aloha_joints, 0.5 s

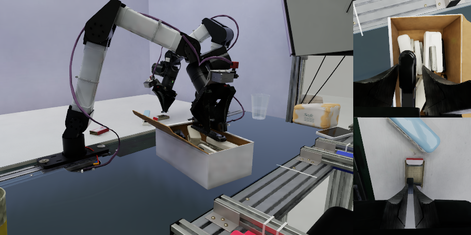R joints 17 73 38 -47 -29 -68, 174 -201 48, -2 49 -87, 100 -4 -4, 11. L joints -128 106 83 -44 42 58, -320 37 116, -71 19 -68, 24 97 2, 46. Camera -767 615 331, 70 -67 -25, -69 -72 0
[-2.229, 1.851, 1.443, -0.763, 0.739, 1.014, 0.49, 0.303, 1.274, 0.666, -0.818, -0.506, -1.180, 0.12]

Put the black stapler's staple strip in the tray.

[-2.229, 1.851, 1.443, -0.763, 0.739, 1.014, 0.50, 0.502, 1.406, 0.710, -0.722, -0.278, -0.980, 0.00]
